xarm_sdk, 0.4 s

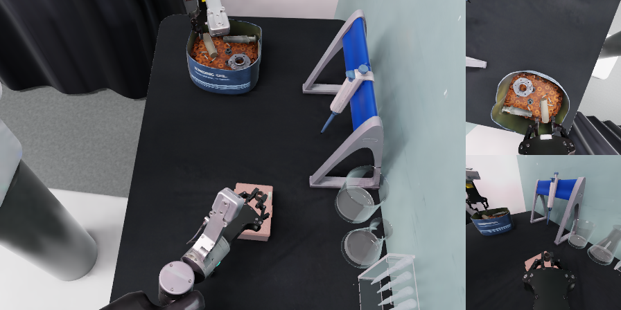R 547 43 106, 50 83 -26, 86 -52 0, 15. L 380 479 130, -1 2 -100, -93 -37 0, 33. Camera 533 -286 888, -6 48 -88, 99 12 0
right.set_servo_cartesian([546.9, 42.8, 106.2, 179.1, -75.1, 59.7])
right.set_gripper_position(186)
left.set_servo_cartesian([379.7, 479.5, 129.7, -180.0, 1.2, -68.5])
left.set_gripper_position(400)

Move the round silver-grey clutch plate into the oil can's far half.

right.set_servo_cartesian([557.0, 68.3, 78.1, 178.9, -80.3, 58.7])
right.set_gripper_position(0)
left.set_servo_cartesian([379.9, 479.4, 130.0, -179.9, 1.1, -68.5])
left.set_gripper_position(386)
